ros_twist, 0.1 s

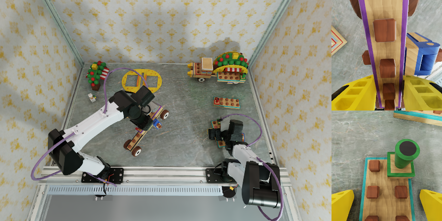R 245 -303 17, 69 10 -72, 15 -99 0, 90. L 202 93 183, 12 -20 -97, -63 -77 8, 31. Camera -165 3 954, 49 -1 -87, 0 -100 1

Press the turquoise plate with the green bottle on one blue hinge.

right_twist: {linear: {x: 0.007, y: -0.008, z: 0.006}, angular: {x: -0.02, y: -0.03, z: -0.04}}
right_gripper: {position: 0.049}
left_twist: {linear: {x: 0.000, y: 0.000, z: 0.000}, angular: {x: 0.00, y: 0.00, z: 0.00}}
left_gripper: {position: 0.000}
